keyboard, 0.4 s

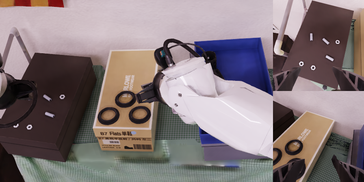R -50 752 607, -26 71 65, 93 1 36, 51. L -378 724 584, -4 88 46, 100 0 7, 57. Camera 957, -11 78 62, 99 14 0

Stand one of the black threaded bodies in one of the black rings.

R> d53 f4 w11 k1 e1
